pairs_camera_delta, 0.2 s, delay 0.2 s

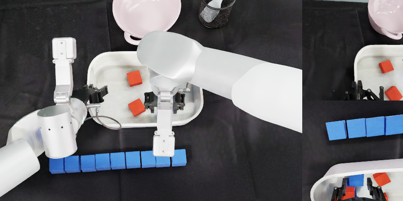R 29 17 1125, 0 34 94, -100 -3 1, 44. L -142 -25 1123, 10 -34 94, 99 -7 -13, 4. Camera 1110, 0 -35 -94

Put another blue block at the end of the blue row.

R: position x=+0 y=+9 z=+17 rotation rx=-0.5 ry=-0.1 rz=-0.4 grip=-44 | L: position x=+0 y=+0 z=+0 rotation rx=+0.1 ry=+0.0 rz=+0.1 grip=-4
